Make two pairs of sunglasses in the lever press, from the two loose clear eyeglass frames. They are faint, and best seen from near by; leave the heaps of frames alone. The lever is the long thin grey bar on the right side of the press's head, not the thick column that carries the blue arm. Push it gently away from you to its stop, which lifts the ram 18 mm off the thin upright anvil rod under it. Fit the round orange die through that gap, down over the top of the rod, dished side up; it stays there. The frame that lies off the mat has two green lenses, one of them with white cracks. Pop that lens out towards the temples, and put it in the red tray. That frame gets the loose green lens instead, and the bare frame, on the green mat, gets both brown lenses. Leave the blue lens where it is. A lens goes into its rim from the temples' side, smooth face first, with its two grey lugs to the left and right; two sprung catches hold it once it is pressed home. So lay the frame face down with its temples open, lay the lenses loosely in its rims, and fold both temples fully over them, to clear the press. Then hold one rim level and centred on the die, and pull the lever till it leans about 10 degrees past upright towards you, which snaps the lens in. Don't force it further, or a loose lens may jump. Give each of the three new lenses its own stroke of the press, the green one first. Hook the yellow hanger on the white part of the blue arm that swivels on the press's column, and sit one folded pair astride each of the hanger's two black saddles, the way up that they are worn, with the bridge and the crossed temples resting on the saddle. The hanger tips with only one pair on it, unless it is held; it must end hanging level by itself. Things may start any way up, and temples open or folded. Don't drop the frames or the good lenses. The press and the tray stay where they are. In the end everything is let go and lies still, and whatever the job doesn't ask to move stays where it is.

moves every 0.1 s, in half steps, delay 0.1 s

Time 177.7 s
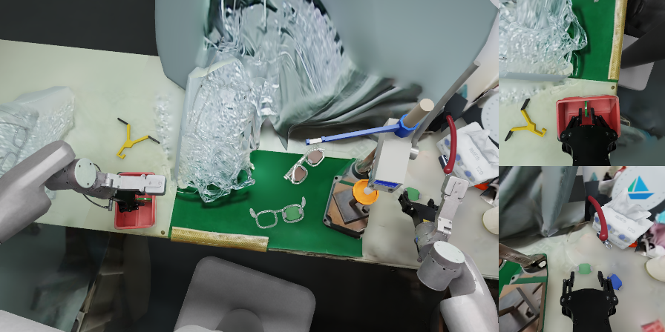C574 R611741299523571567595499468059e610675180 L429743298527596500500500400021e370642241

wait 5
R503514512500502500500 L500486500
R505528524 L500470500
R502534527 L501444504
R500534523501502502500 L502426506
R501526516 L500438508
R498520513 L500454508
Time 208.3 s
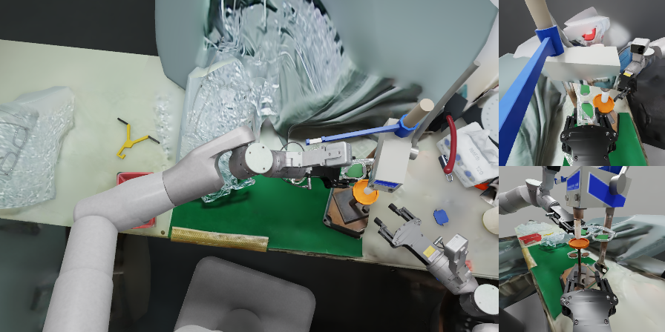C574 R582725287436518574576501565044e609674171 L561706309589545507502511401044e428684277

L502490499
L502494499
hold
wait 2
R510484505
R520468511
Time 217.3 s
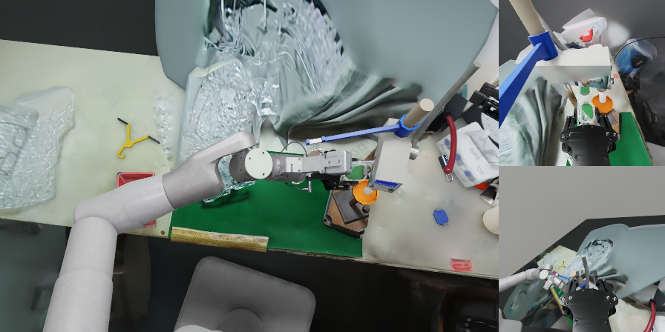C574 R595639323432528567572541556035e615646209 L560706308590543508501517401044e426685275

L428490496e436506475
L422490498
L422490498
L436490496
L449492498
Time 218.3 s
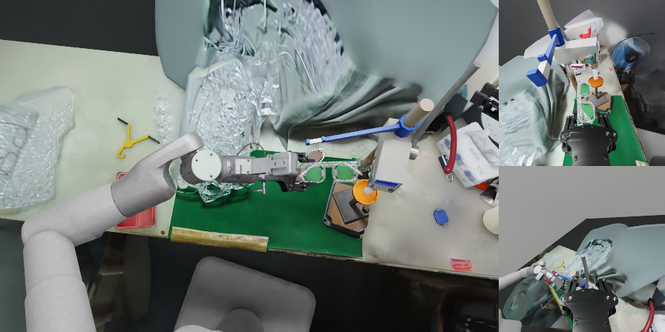C574 R595639323432529568573540556035e616645208 L536705306590543508501517401044e405683268

L501492502
L500494500
L502496499
hold
hold
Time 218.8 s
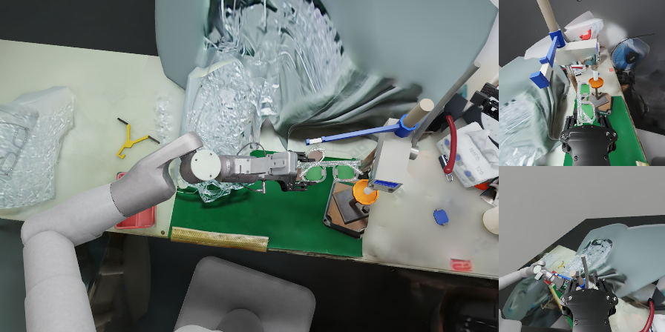C574 R595639323432529568572540556035e616644208 L537704306590542508501517401044e404683268

hold
L483502492498492501490
L467504487496486499490
L450522471491478498490
L444536464489472499490
L448566449488472501490
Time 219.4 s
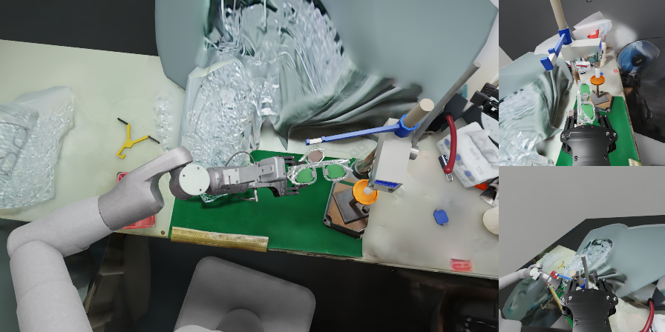C574 R595639323432529568572540556035e616644208 L530705304589541519515514402044e398684261

L454582443488470501490
L470600432484468503490e484544417
L483612426485468504490e504558413
L502610422484468503490
L514604421484470503490
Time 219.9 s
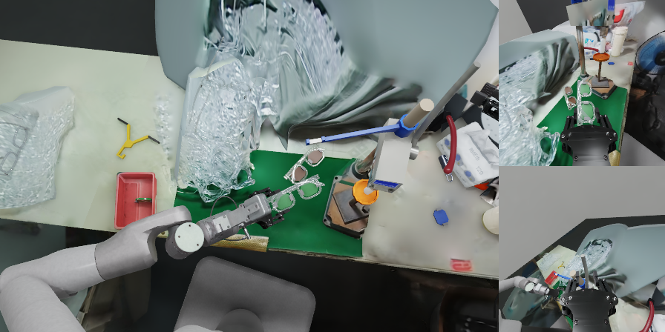C574 R595639323432529568572540556035e616644208 L521727292579545542544506411044e393693243

L520582434486478502490
L518564449488484503490
L511548474494492502490
L506542484
L499534496e506508484
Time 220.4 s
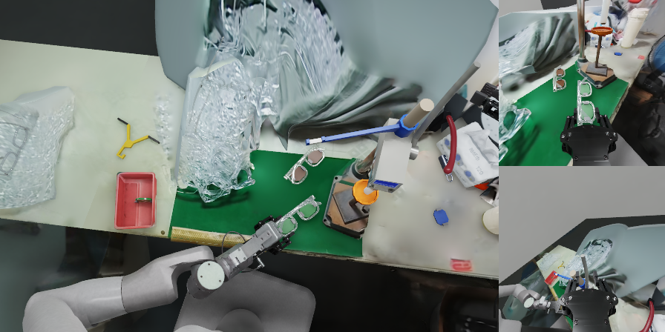C574 R595639323432529568572540556035e616644208 L524744281571550550558500419044e400703231

L500526494e508508483
L499514498
L499506498
L499502498500498500516
L499502498500498500516
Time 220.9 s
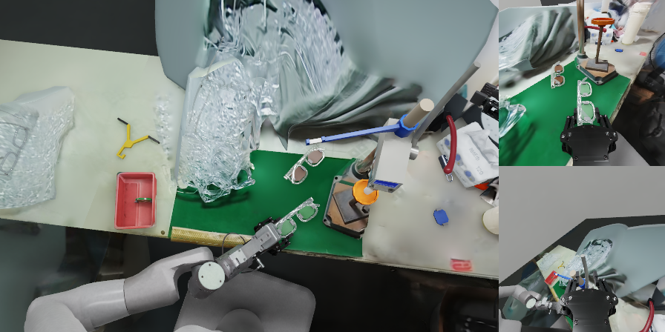C574 R595639323432529568572540556035e616644208 L524748281571550550558500418045e401704229

L501504498501500502513
hold
hold
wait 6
L490484495
L480470487
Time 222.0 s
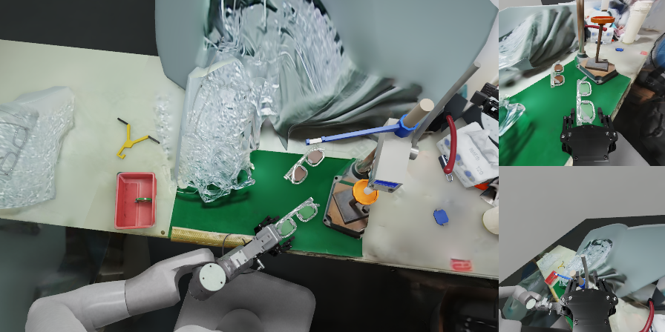C574 R595639323432529568572540556035e616644208 L524747280570550551558501419058e401704229

L474462483
L473462485
L486470502499498498500
L499478519
L517480551503494497500
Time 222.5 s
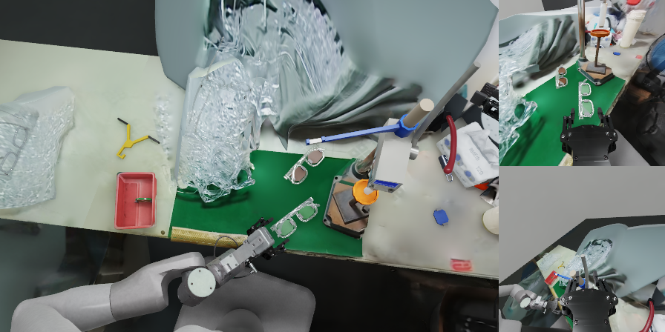C574 R595639323432529568572540556035e616644208 L519740278570550551559501419058e397701228

L531474578506492492500
L539480599506488492500e560534514
L539486612508486491500e569536515
L530504602507486490500
L516520591507486490500
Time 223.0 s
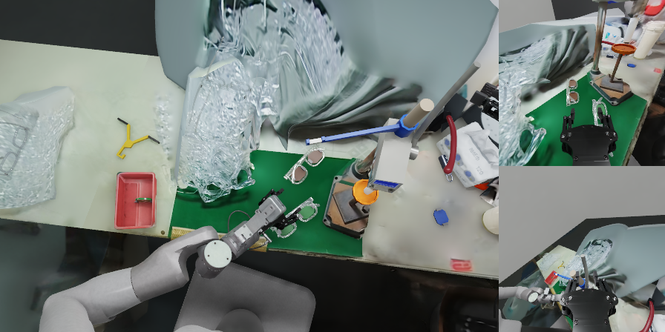C574 R595639323432529568572540556035e616644208 L527737299568544559565501424058e408707232

L506528565504488493500
L498526544503492495500
L498514521
L496502509
L501494504
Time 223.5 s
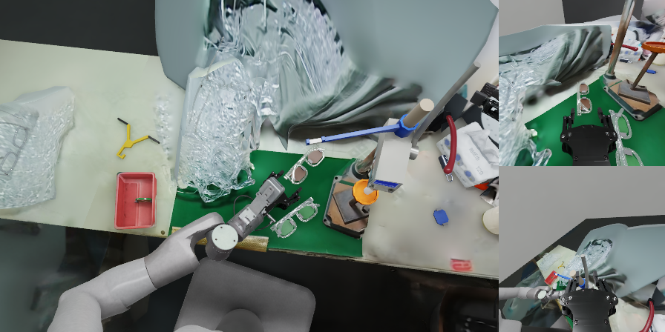C574 R595639323432529568572540556035e616644208 L528742311565539565570500429058e414709234

L501494504
L501496504
L501496504
L501496502
hold
hold
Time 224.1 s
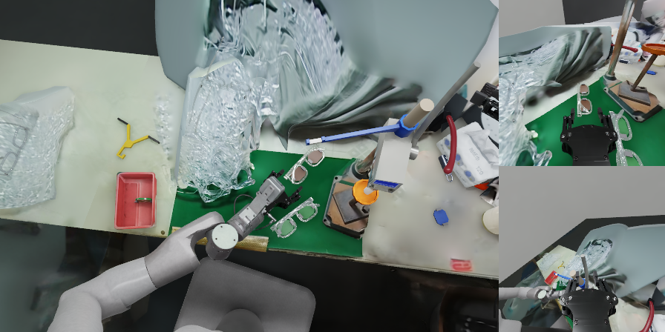C574 R595639323432529568572540556035e616644208 L528742312566538565571500429058e414709234

hold
L504514507
L511526516500498500500
L514532521
L520530519
L518522518
L516516512
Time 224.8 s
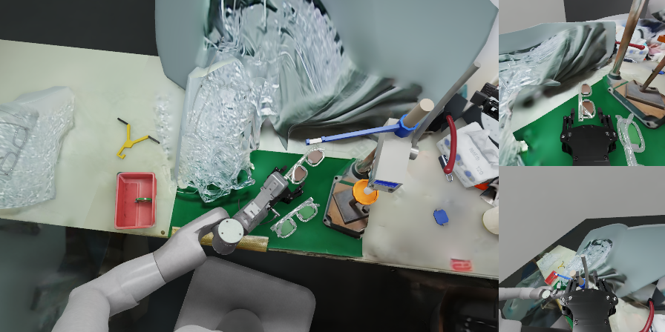C574 R595639323432529568572540556035e616644208 L531747316565538566571499430058e419710236

L510514505
L504516501
L501512498
L501508496
L501508496
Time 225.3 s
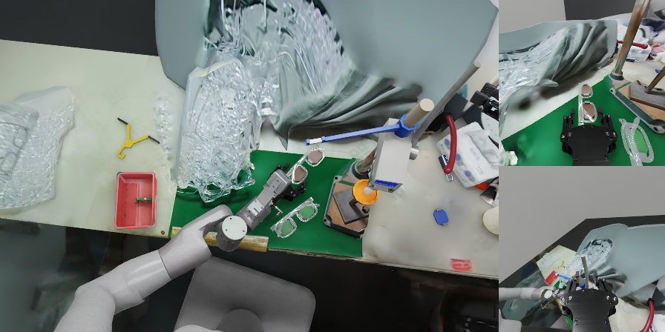C574 R595639323432529568572540556035e616644208 L533749318565537566571499430058e421711237

L501508496
L501508496
L498508494
L499508496
L499506496
L499506496
L499506496
L499504498
L499504498
L499504498
L499504498
L499504498
L499504498
L499504498
L499504498
L499504498
L499502498
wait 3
L499502498499498502460
L499502498499498502460
L501502496500500500460
L501502498500502500460
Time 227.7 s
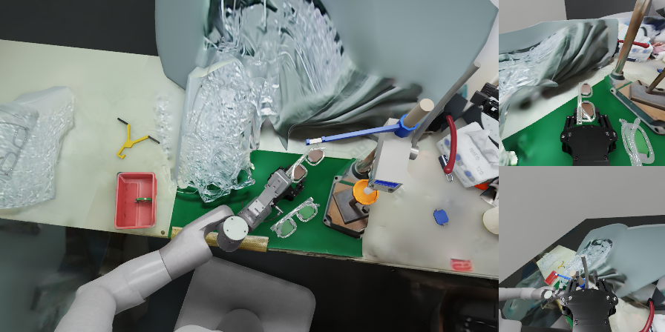C574 R595639323432529568572540556035e616644208 L533749318564538567572500431045e421711237

L501502498500500500460
L498502501500500500460
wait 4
R499518496501500498509 L498486501
R497536490505498496509 L498470501
R496574478507496494506 L501458502
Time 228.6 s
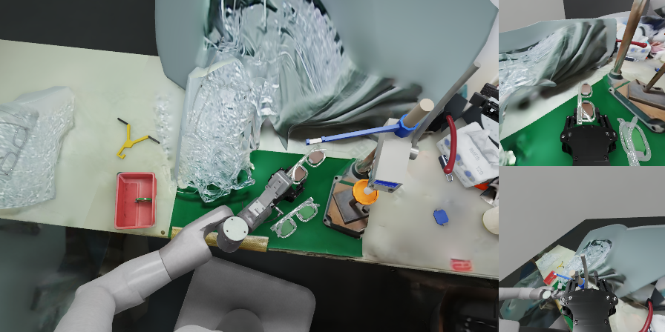C574 R595640322432528568573538557041e616645206 L533749317565539565571500430045e421711237

R497600470508496491500 L502448508
R500620456510496491500 L499438504503502497490
R501626448510496491500 L496432501504506499490
R503630439510496491500 L493414498506512498490
R499626434510494491500 L492398494506516498490
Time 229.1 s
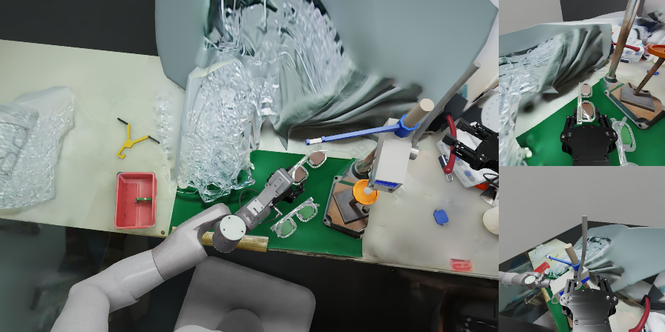C574 R595664313432525569573524564044e618652193 L532740314566542562568500427045e417709238

R495628433508494493500 L492386494508520498490e470482519
R491628434510494493500e494526452 L498384492510522499490e477482521
R484630438508494493500e491532461 L503388495508524500490
R476630440507494496500 L512388492508528500490
R468630449507496496500 L523396500511530501490
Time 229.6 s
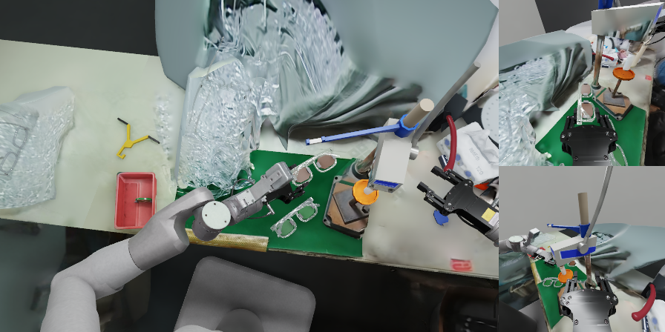C574 R593692299430521568571509570044e617658181 L532718309577543547551503414045e411704245

R465632458508496498500 L534408501511534501490
R461622466506496498500 L548430509511538503490
R459610474504496499500 L561452516512538505490
R468578484504496499500 L556468521511530503490
R476554490e480540504 L547476520508522500490
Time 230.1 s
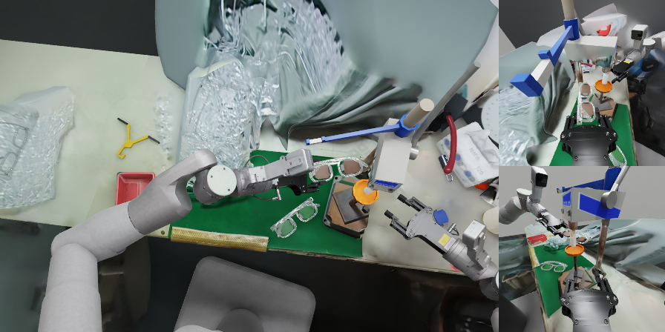C574 R585720290428518567569500573044e614668180 L542706308586546521520508402045e414694263

R489526497e487524500 L527482513506512498490
R495510497 L510480507505504496490
L506482500
L504484501
L504484501
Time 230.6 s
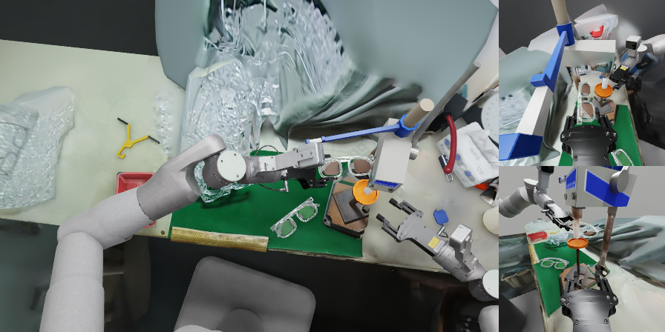C574 R583725290428518567568500573044e612672181 L546705309588546515512510401045e418691268

L504484501
L504486501
L502490501
L501494502
L501496502
